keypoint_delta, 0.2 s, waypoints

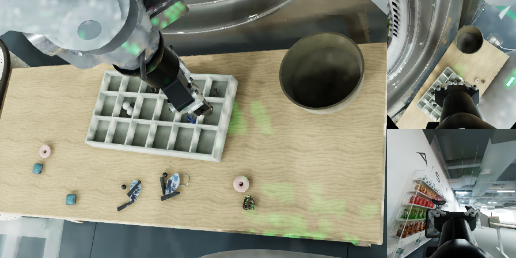R 663 8 -283, 89 -44 12, 8 -11 -99, 98. L -287 664 299, 1 100 0, 46 -1 -89, 15. Camera 933, -39 85 34, 91 42 0

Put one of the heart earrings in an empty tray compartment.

L501507502494500506500499495
